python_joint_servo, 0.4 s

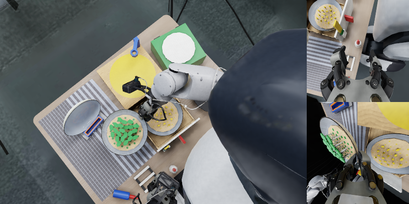R joints -64 -78 45 -92 -30 41 66, 316 76 131, 0 57 -82, -1 -82 -57, 4. L joints 148 -48 -88 -127 104 -35 2, 66 155 132, 18 -69 -70, -97 -26 0, 65. Camera 176 135 1134, 15 -13 -98, -65 -76 0
right.servo_j([-1.117, -1.362, 0.777, -1.613, -0.515, 0.721, 1.160])
right.gripper.move(0.004)
left.servo_j([2.581, -0.831, -1.541, -2.208, 1.814, -0.611, 0.038])
left.gripper.move(0.065)

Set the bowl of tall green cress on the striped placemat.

right.servo_j([-1.107, -1.493, 0.721, -1.500, -0.548, 0.739, 1.091])
right.gripper.move(0.000)
left.gripper.move(0.066)
